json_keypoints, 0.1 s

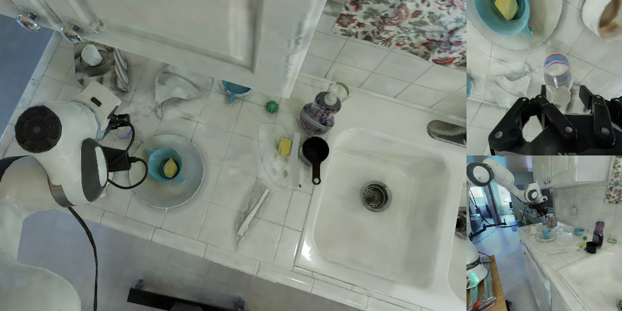R 693 186 402, 34 11 -94, -31 95 0, 58. Camera 489 -162 1191, 22 4 -97, 19 -98 0
{"arm": {"points": [652.1, 172.8, 513.8, 704.4, 149.1, 401.5, 680.6, 223.1, 401.7]}}

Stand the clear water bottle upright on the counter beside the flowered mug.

{"arm": {"points": [660.9, 175.2, 509.7, 715.1, 151.0, 398.3, 692.3, 226.0, 398.5]}}
